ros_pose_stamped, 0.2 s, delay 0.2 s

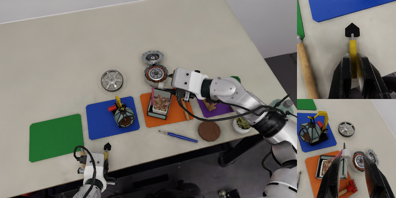R 385 -69 196, 57 69 -45, 81 -39 44, 34. L 250 168 12, 72 -22 -66, -30 -96 -1, 9. Camera 68 60 712, 47 -10 -88, -20 -98 0
right_pose: {position: {x: 0.3854, y: -0.0685, z: 0.1965}, orientation: {x: -0.653, y: -0.545, z: -0.517, w: 0.093}}
right_gripper: {position: 0.0341}
left_pose: {position: {x: 0.2504, y: 0.1679, z: 0.0116}, orientation: {x: 0.900, y: -0.137, z: 0.410, w: 0.058}}
left_gripper: {position: 0.0089}

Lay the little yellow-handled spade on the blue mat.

right_pose: {position: {x: 0.3855, y: -0.0687, z: 0.1965}, orientation: {x: -0.654, y: -0.545, z: -0.517, w: 0.093}}
right_gripper: {position: 0.0343}
left_pose: {position: {x: 0.2519, y: 0.1672, z: 0.0307}, orientation: {x: 0.897, y: -0.135, z: 0.417, w: 0.059}}
left_gripper: {position: 0.0000}
